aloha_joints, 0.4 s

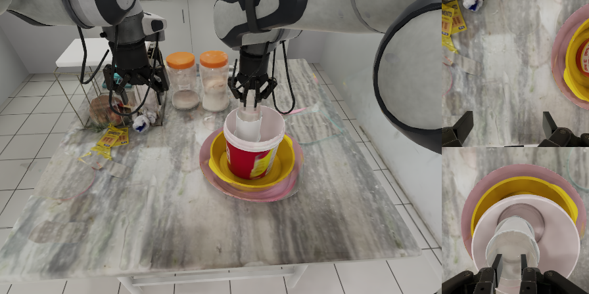R joints 7 16 9 -99 -2 114 17, 608 -70 265, -1 0 -100, 0 -100 0, 26. L joints -8 -3 4 -115 0 111 -4, 540 219 322, 0 0 -100, 0 -100 0, 88. Camera -4 0 717, 70 2 -72, 2 -100 -1
[-0.142, -0.048, 0.075, -2.007, 0.008, 1.944, -0.070, 1.00, 0.128, 0.278, 0.165, -1.735, -0.033, 1.988, 0.304, 0.30]

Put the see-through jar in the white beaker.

[-0.142, -0.048, 0.075, -2.007, 0.008, 1.944, -0.070, 1.00, 0.129, 0.285, 0.163, -1.782, -0.037, 2.054, 0.307, 0.76]
